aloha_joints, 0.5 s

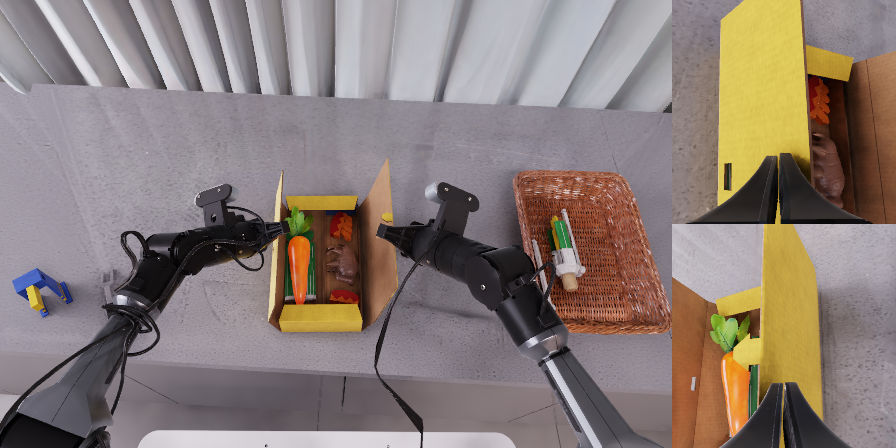R joints 23 82 -74 15 42 26, 354 -109 188, 59 43 -68, 0 -84 -54, 0. L joints -17 90 -72 -27 41 -13, 379 107 137, 52 -45 -73, -1 -85 52, 0. Camera -3 -10 854, 49 0 -87, 1 -100 0
[-0.296, 1.563, -1.259, -0.479, 0.714, -0.233, 0.00, 0.403, 1.437, -1.283, 0.254, 0.736, 0.448, 0.00]

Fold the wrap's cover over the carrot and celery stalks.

[-0.294, 1.573, -1.224, -0.634, 0.623, -0.132, 0.00, 0.239, 1.547, -1.135, 0.857, 0.646, -0.109, 0.00]
